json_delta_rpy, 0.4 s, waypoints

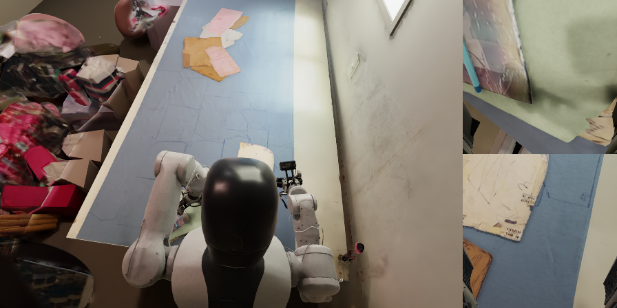R 462 -240 173, 83 12 -55, 17 -99 3, 120. L 328 238 29, -23 31 -92, 56 -73 -39, 120. Camera -111 -5 1241, 54 3 -84, 4 -100 0

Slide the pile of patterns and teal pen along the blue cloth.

{"left": {"position": {"x": -0.2, "y": -3.2, "z": 5.6}, "rotation": {"roll": 0.0, "pitch": 0.3, "yaw": 0.8}}}
